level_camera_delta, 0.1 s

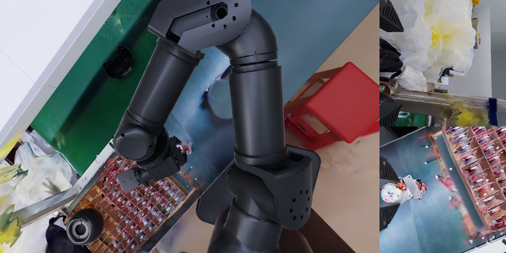R -156 702 -91, 0 100 0, -44 0 90, 34. L -541 613 -570, -86 25 45, 47 2 88, 108. Camera 853, -17 99 -2, 99 17 0

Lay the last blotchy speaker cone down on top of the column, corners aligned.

R503499493501502500466
